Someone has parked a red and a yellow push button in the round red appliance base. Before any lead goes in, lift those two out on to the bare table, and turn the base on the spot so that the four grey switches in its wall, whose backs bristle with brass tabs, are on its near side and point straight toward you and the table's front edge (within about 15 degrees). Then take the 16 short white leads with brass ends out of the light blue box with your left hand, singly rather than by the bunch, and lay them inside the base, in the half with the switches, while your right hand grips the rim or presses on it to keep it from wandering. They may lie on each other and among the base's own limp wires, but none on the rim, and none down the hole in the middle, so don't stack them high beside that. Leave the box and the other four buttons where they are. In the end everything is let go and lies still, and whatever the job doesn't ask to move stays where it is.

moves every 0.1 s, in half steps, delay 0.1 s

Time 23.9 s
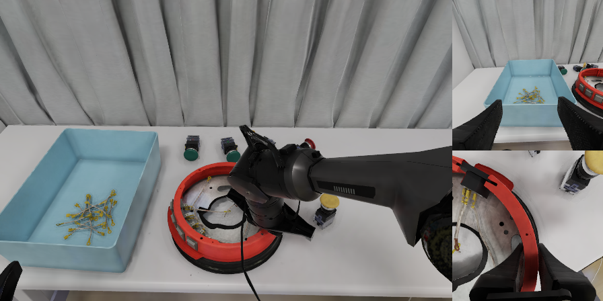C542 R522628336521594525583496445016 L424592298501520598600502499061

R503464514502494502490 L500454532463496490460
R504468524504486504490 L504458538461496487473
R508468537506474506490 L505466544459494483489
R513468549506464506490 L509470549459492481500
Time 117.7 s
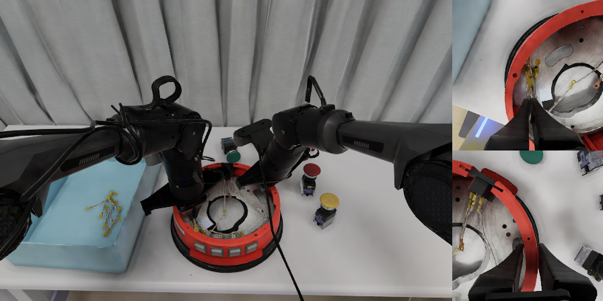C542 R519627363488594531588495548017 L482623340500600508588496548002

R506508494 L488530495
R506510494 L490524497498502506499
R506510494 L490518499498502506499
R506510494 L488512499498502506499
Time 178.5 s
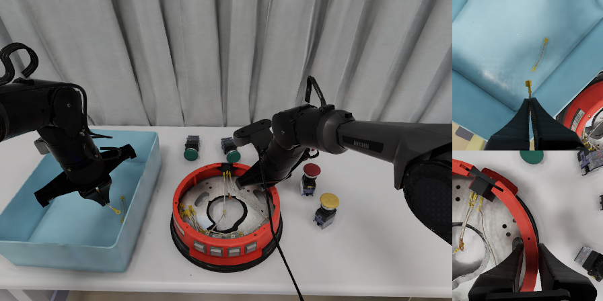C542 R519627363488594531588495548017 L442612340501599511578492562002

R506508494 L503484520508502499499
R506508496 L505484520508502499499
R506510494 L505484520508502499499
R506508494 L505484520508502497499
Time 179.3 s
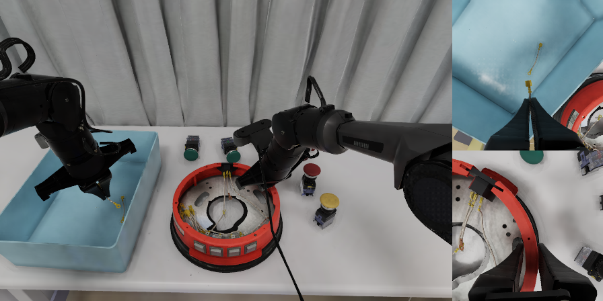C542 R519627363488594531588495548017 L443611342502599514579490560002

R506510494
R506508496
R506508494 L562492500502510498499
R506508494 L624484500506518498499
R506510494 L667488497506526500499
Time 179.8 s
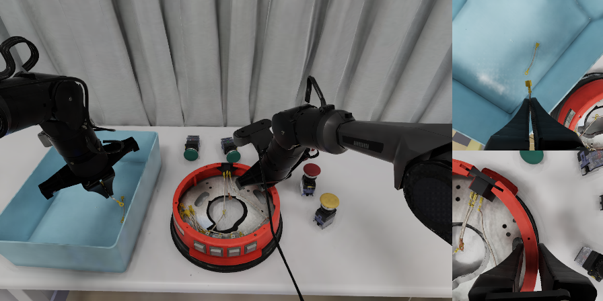C542 R519627363488594531588495548017 L450609343504599516581488558002

R506510494 L675500491506526502499
R506508496 L659514490506524504499
R506508496 L645520493506522504499
R506508494 L587526490498514506499
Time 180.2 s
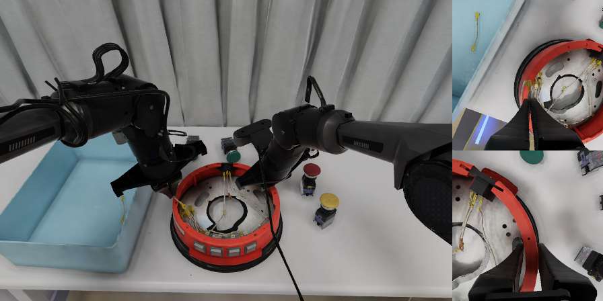C542 R519627363488594531588495548017 L480612343506598518588486545002

R506508494 L535530484491504509499
R506508494 L479548479483500517499
R506508494 L449562479477498521499
R506510494 L457560485485500515499
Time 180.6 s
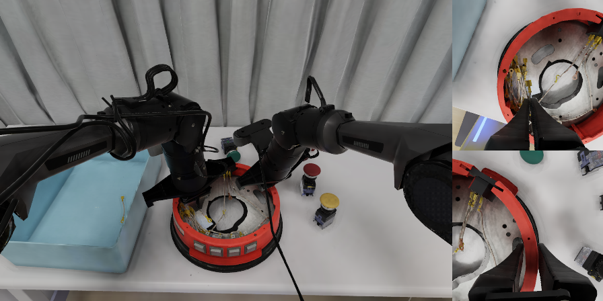C542 R519627363488594531588495548017 L484618341503599512590492544002

R506510494 L471554490494502508499
R506508494 L484530493
R506508494 L490510497
R506510494 L492496499
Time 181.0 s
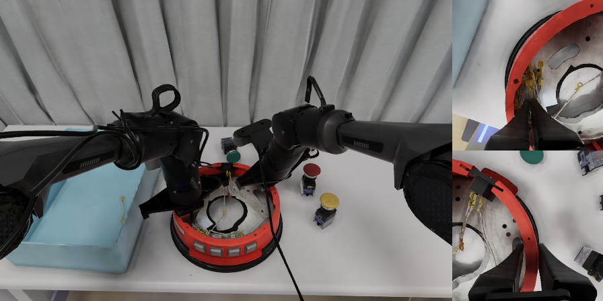C542 R519627363488594531588495548017 L481627340500600508589496544002

R506508494 L494488502
R506508494 L492488501
R506508494 L492488499
R506510494 L490490497500502504514
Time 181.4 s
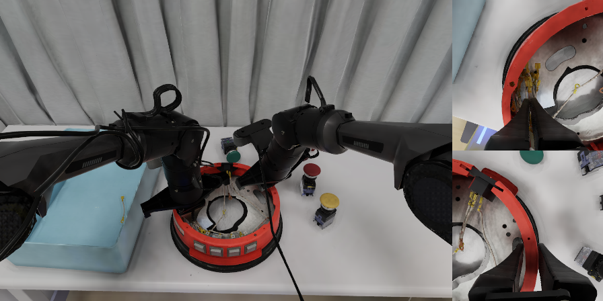C542 R519627363488594531588495548017 L481626341500600509590496544002

R506508496 L490490495500502504508
R506508496 L490490495
R506508494 L490492495
R506508494 L490492497
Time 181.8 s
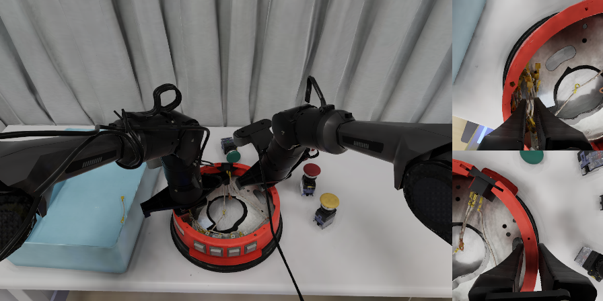C542 R519627363488594531588495548017 L481626341500600508590496544009

R506508494 L492492497
R506508494 L494492498
R506508496 L504426506519500489500
R506508496 L515364513538500476500
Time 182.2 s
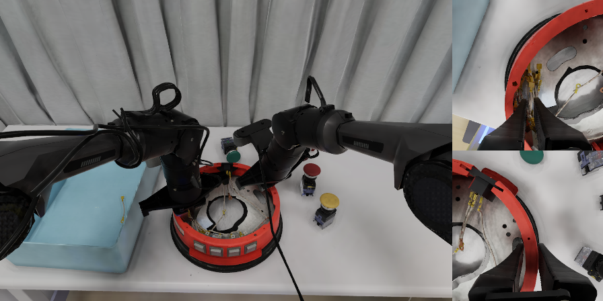C542 R519627363488594531588495548017 L480624341500600510590496543008

R506510494 L435386542521472479500
R506510494 L351442569497444486500
R506508494 L317494578485432489500
R506508496 L331508569489434487500
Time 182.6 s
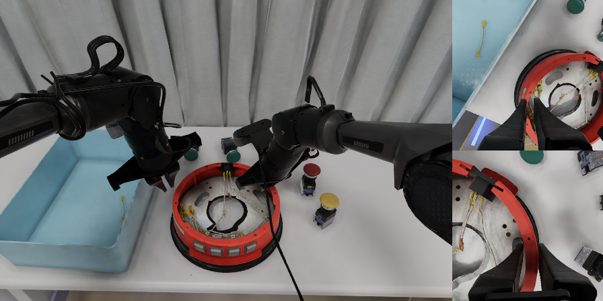C542 R519627363488594531588495548017 L466608347504598518581487557008

R506508494 L370526560495442486500
R506508494 L394540553493444488500
R506510494 L431568544489458491530
R506508496 L462588534482470495530
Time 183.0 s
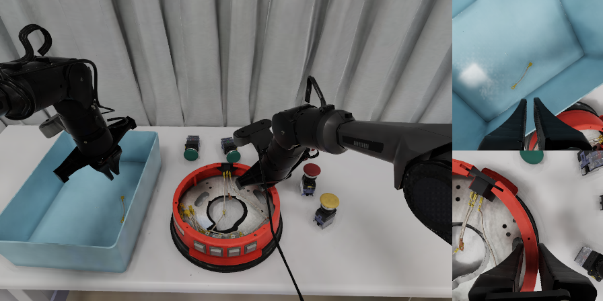C542 R519627363488594531588495548017 L440612356502599513557489581015

R506508494 L503604516482490497517
R506508494 L530608508484504497500
R506508494 L532590504492506495500
R506508496 L528574506500504494500
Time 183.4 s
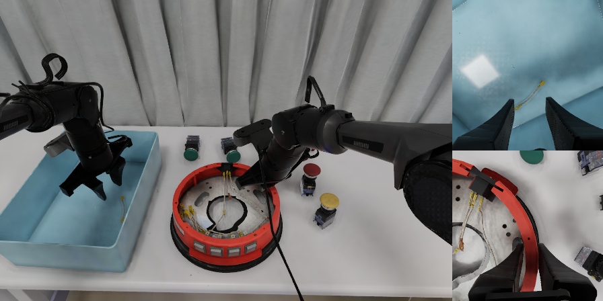C542 R519627363488594531588495548017 L437627357500600502552498585038

R506510494 L520544505504500494500
R506508494 L516528503
R506508496 L516516501
R506508494 L516512501
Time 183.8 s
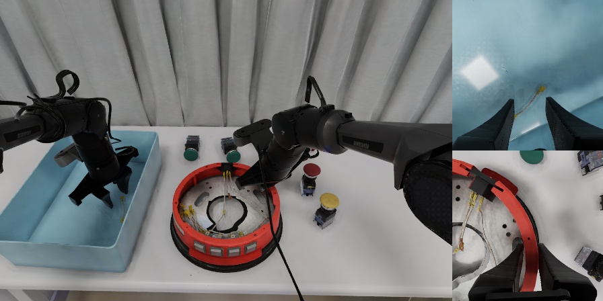C542 R519627363488594531588495548017 L438633358501600503554497584038

R506508494 L516512499
R506510494 L516512501
R506508496 L512510499
R506510494 L508508499
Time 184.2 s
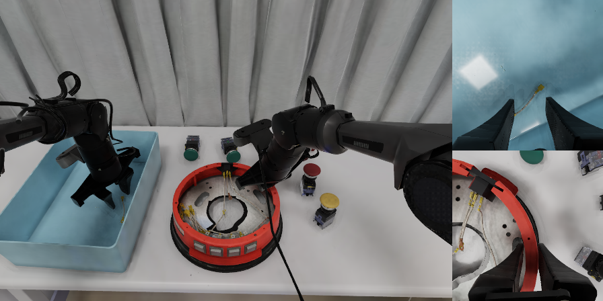C542 R519627363488594531588495548017 L439634358502600504554496584038

R506510494 L504504500
R506508494
R506508494
R506508496
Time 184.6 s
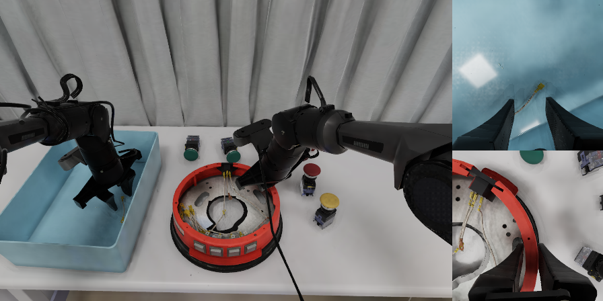C542 R519627363488594531588495548017 L440635358502600503553496585038

R506508496
R506508494 L503504492500504500500
R506510494 L507508484500508500500
R506508494 L505514488500508500500
R506508496 L504514498
R506510494 L500514506
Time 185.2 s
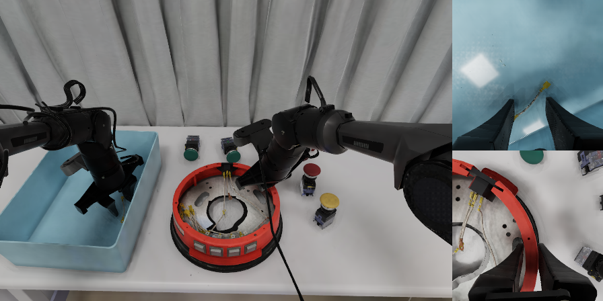C542 R519627363488594531588495548017 L441637356503600503555496583038

R506510494 L500520506
R506508496 L498520502
R506508496 L498516500
R506508494 L498516500
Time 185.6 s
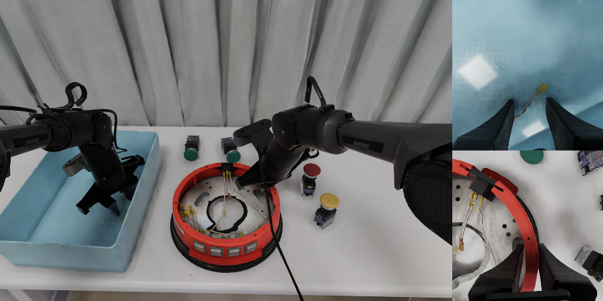C542 R519627363488594531588495548017 L441638357503600504555496583038

R506508494 L498514500
R506508496 L498512500
R506508494 L498512500
R506508494 L498512500498502500462
R506508494 L498512500498502500462
R506508494 L498512500500502500477
R506508494 L498510500
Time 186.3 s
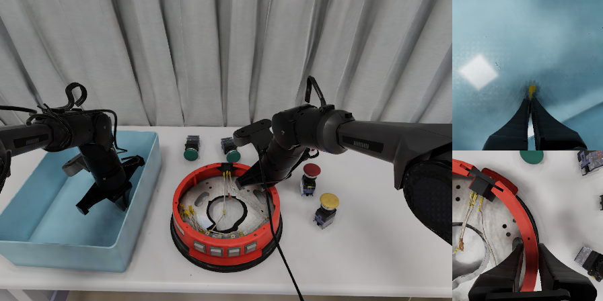C542 R519627363488594531588495548017 L441639357503600503556496583002

R506508494 L500510500
R506508494 L498510500
R506508494 L498510500
R506510496 L496442498504500500499
R506508496 L494376498506500498499
R506508494 L499326488520532503499
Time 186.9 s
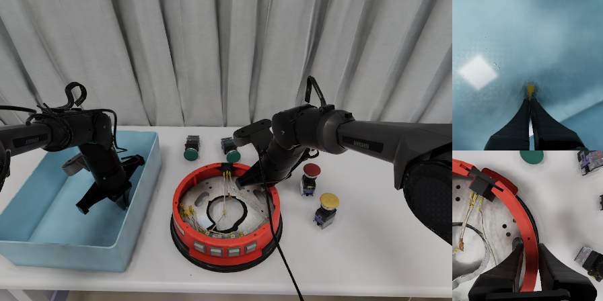C542 R519627363488594531588495548017 L441636357503600504556495583002

R506508494 L503302478532562508499
R506510494 L507364446525562510499
R506508494 L512434413511548511499
R506508496 L504490436497522510499
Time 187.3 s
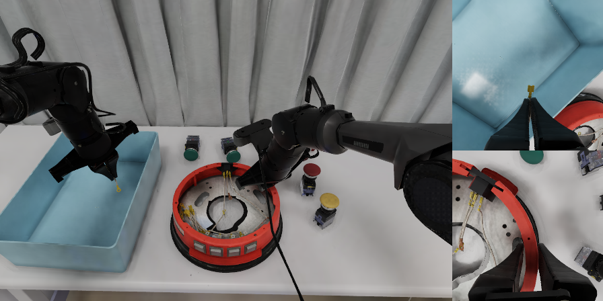C542 R519627363488594531588495548017 L443610350504599515577487563002

R506510494 L497506482498506506499
R506510494 L491502509
R506508494 L491500509
R506508496 L491500509
